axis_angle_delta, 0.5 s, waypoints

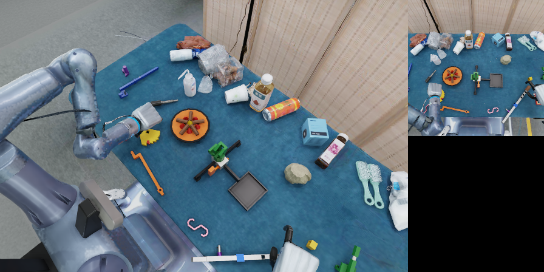R 357 -329 170, 40 52 -75, 76 26 59, 57, tips -10 89 127, -22 136 145, -24 79 88, -41 80 79, -57 82 66. L 321 255 59, -18 17 -97, 98 8 -17, 89, tips 4 81 139, 18 155 150, 19 78 80, 37 82 73, 54 83 64. Camera 181 -221 850, 32 34 -89, 73 -68 0

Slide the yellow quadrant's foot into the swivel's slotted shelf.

right position: 0.0 0.0 0.0; rotation: -0.80 -0.58 0.18 0.1; gripper: 5.4; thumb: 0.0 0.0 0.0; index: 0.0 0.0 0.0; ring: 0.0 0.0 0.0
left position: -0.1 -1.6 -0.4; rotation: 0.29 -0.21 0.93 29.6; gripper: 8.8; thumb: 0.0 0.0 0.0; index: 0.0 0.0 0.0
